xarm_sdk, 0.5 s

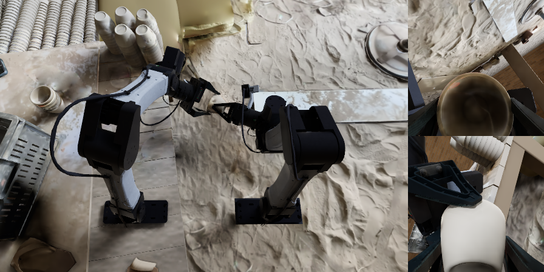R 328 -56 566, 41 90 -14, 36 -31 -88, 58. L 343 -30 569, -6 -79 -61, 77 -42 48, 71. Camera -4 -2 1294, 30 0 -95, -1 -100 0
right.set_servo_cartesian([327.6, -56.3, 565.8, -99.2, -26.7, -20.6])
right.set_gripper_position(506)
left.set_servo_cartesian([342.6, -30.5, 569.5, 142.0, 39.2, 34.8])
left.set_gripper_position(615)

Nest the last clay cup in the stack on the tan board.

right.set_servo_cartesian([327.1, -56.0, 565.5, -99.2, -26.7, -20.6])
right.set_gripper_position(481)
left.set_gripper_position(550)
